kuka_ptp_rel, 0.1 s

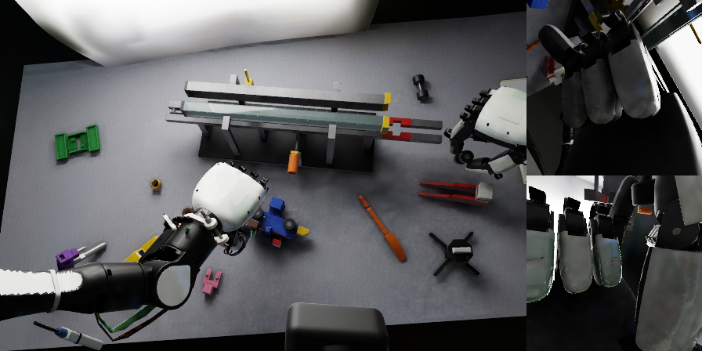R joints -67 -58 94 -29 70 -8, 417 -226 75, -54 66 -52, -70 -70 -15, 20, tips 48 95 68, 50 51 73, 23 76 8, 36 74 -7, 49 74 -22. L joints 50 -41 22 132 46 -73, 282 135 106, -12 -51 -85, 94 -33 7, 23, tips 27 -103 63, 26 -55 66, 13 -81 3, 28 -79 -10, 44 -78 -23. Camera 142 22 852, 28 12 -95, 7 -99 -11

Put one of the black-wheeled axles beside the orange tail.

R: PTP_REL {A1 -0.37, A2 1.18, A3 -3.51, A4 -0.15, A5 0.67, A6 -5.60}
R: GRIP(0.0)
L: GRIP(27.7)
